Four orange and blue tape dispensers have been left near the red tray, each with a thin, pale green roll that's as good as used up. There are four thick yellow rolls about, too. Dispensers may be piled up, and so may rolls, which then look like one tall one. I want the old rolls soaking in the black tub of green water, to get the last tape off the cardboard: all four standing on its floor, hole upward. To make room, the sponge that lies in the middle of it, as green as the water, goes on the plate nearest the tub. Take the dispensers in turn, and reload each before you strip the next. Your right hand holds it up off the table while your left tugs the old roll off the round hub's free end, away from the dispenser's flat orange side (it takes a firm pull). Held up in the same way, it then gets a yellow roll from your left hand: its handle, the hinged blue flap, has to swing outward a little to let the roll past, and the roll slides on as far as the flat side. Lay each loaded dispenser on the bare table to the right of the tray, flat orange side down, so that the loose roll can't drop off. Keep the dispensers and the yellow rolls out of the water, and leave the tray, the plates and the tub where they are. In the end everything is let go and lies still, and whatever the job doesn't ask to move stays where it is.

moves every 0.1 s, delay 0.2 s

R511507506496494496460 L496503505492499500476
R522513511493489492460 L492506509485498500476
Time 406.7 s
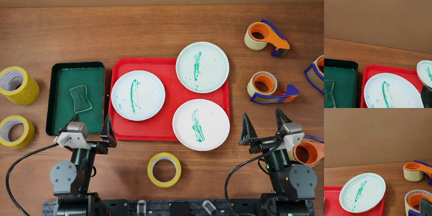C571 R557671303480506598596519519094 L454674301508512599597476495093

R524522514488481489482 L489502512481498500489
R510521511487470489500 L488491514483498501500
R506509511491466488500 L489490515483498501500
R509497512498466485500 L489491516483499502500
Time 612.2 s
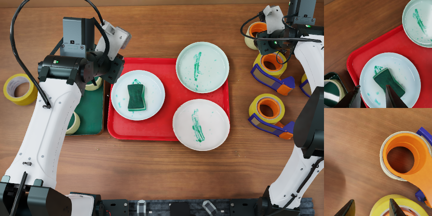C571 R573692370483587546595502531035 L469660335527580554587504450025

R501499518504505498500
R501497517504505498500
R502496516504504498500
R501497517504504498500
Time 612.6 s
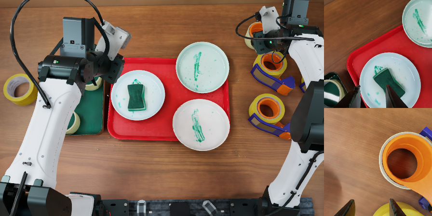C571 R572696373484587546596502529035 L469660335527580554587504450025

R501497517504504497500
R501495515504504497500
R502492514504504498500
R503490513504503498500
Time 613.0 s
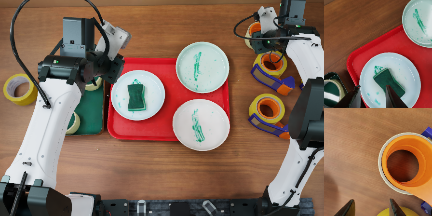C571 R572698374485588546596502528035 L469660335527580554587504450025

R503489513504503498500
R503490512504503498500
R503491511504503498500
R502493508503503498500
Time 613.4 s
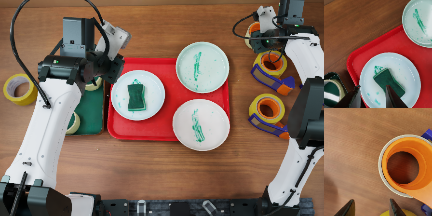C571 R572698375486587546596501527035 L469660335527580554587504450025

R501496505
R501497503
R501499502
hold
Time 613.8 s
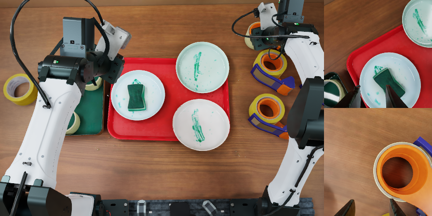C571 R572696377488586549597499525035 L469660335527580554587504450025

hold
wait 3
R500509507501497500500
R500518515502495500500
R499525517501495500500
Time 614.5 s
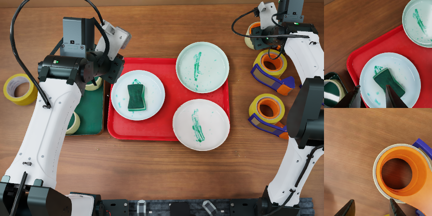C571 R572696378488586550597499525035 L469660335527580554587504450025

R498526513499495500500
R498519511500495500500
R497511510501496500500
R496508509501496500500
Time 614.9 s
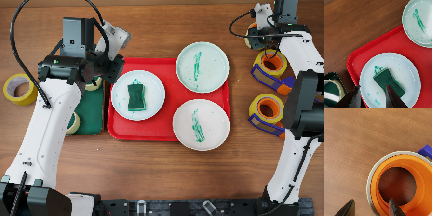C571 R572705383488586550596498526035 L469660335527580554587504450025

R496507507501496500500
R495507505501496500500
R495507504500497501500
R494507504500497501500
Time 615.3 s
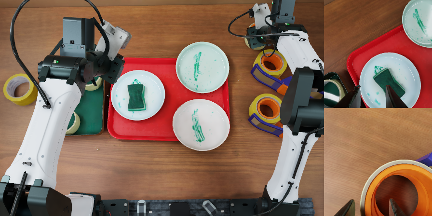C571 R573708386488586550596498527035 L469660335527580554587504450025

R494506505500497501500
R494506504500497501500
R494504502500497501500
R495502500500497501500
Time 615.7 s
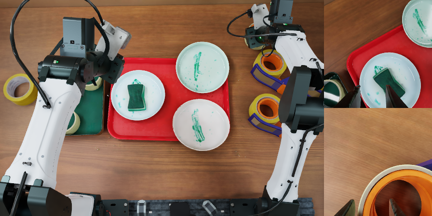C571 R572710388488586550596497527035 L469660335527580554587504450025

R496501499500497501500
R496501499500497501500
R496502499
R495501499500497501500
R496502499
